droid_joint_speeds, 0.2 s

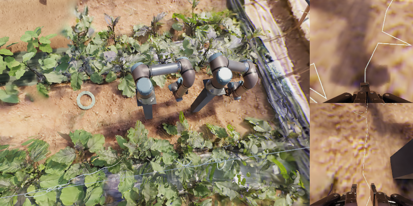R joints -169 17 81 -209 -100 -170, -190 207 254, 10 37 -92, 99 -1 11, 27. L joints 182 29 54 -151 -91 343, -146 710 99, 2 -36 -93, -94 -33 11, 1. Camera 475 -292 2102, -30 4 -95, 14 99 0

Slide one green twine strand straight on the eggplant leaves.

[0.00, 0.00, 0.00, 0.00, 0.00, 0.00, 0.70, 0.18, -0.11, 0.44, -0.91, -0.01, 0.05, 1.00]
